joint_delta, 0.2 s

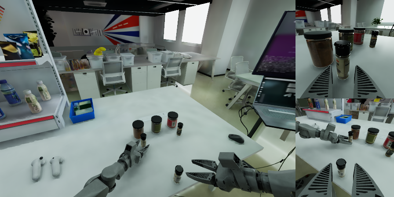R joints -105 -53 27 -129 33 -18 37, 373 -192 154, 50 66 -57, 79 -61 0, 66. L joints 47 30 40 -83 -28 -2 4, 612 48 28, 83 -43 -34, -46 -89 0, 68. Base. Camera 46 26 716, 87 -1 -49, 0 -100 1

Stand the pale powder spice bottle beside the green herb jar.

R484508509500495509505502 L500501499501500500499502 B500500500
